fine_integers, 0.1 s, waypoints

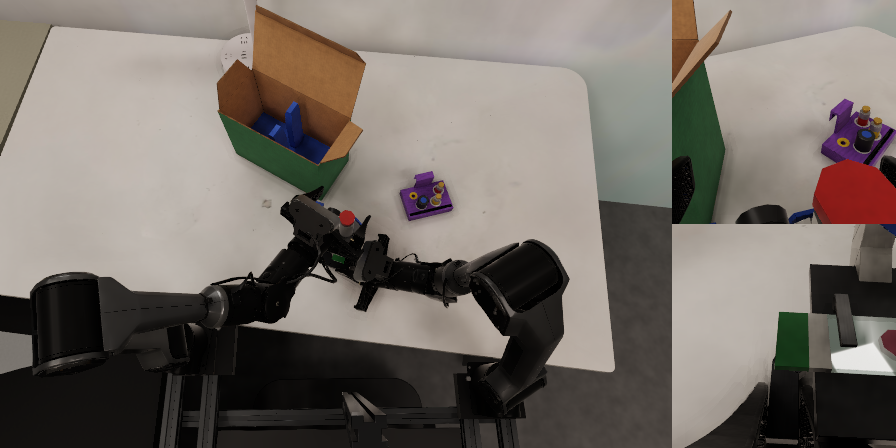R 195 8 15, 18 83 -53, 98 -22 -2, 16. L 267 24 169, 84 -43 -33, -46 -89 1, 98. Camera -23 2 878, 34 4 -94, 12 -99 0
19499,837,1492,-18158,-14355,-9833,1591,26731,2388,16858,22936,-5493,16215,9756

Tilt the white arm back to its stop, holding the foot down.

19495,189,-109,-18527,-14719,-9542,0,26713,3011,16824,22876,-5537,16186,9870
